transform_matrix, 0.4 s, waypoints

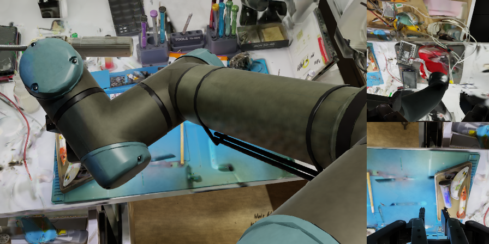R 534 118 123, 37 0 -93, -1 100 -1, 27. L 371 522 416, 48 -1 -88, 1 100 -1, 87. Camera -7 -3 845, 59 -5 -80, -13 -99 -4
right matrix: -0.928 -0.011 0.372 0.534 -0.013 1.000 -0.001 0.118 -0.372 -0.005 -0.928 0.123; gripper: 0.027
left matrix: -0.879 0.006 0.476 0.371 0.002 1.000 -0.008 0.522 -0.476 -0.006 -0.879 0.416; gripper: 0.087

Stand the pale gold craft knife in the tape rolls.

right matrix: -0.930 -0.026 0.365 0.532 -0.026 1.000 0.006 0.095 -0.365 -0.004 -0.931 0.126
